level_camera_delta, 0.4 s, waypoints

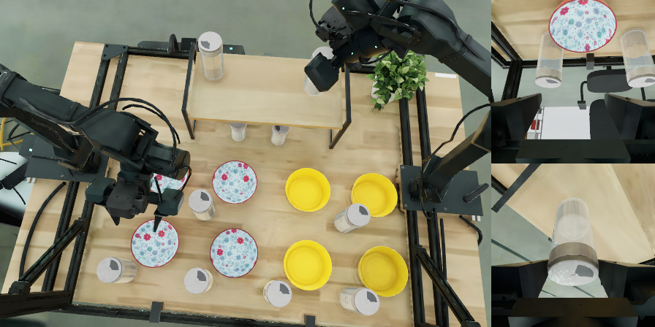R 180 633 456, -37 86 34, -67 0 -74, 56. L -220 737 115, -12 73 -68, 99 1 -17, 79. Camera 926, 2 95 32, 100 -2 0

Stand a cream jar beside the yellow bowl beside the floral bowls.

R477500437501437500459 L545466580509427504501
